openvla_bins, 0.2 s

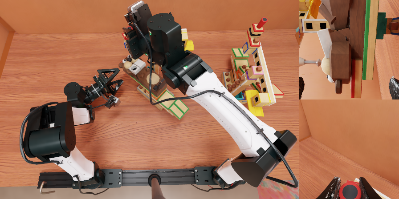R -62 -213 522, -60 -61 52, 78 -59 21, 18. L -131 -95 721, 81 -56 20, 0 35 94, 96. Camera 796, 0 -34 -94

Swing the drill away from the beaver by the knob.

124 115 133 128 129 130 38 128 128 128 128 128 128 255
